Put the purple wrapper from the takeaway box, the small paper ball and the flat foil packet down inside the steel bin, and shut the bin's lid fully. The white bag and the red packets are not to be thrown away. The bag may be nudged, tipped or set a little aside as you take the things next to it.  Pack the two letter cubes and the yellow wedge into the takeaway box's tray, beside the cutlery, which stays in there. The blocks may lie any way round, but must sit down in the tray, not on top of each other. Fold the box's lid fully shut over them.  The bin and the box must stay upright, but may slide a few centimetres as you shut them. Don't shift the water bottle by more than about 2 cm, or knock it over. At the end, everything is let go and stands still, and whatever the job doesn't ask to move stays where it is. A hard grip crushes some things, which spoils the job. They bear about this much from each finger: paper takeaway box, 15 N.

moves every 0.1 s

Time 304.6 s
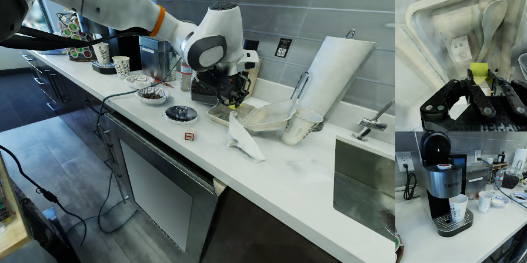C536 R548570404536588532437497578029e417495338

R520516498501499495490
R518513496501499495490
R518506495501499494490
R514507495500499495490
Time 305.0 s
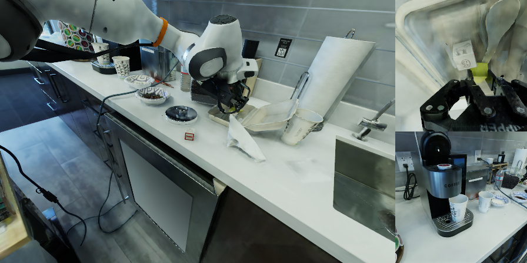C536 R550575404537587533437497578029e418501339

R512507496500499495490
R512503496500499495490
R511501496500498496514
R510501495499498496512
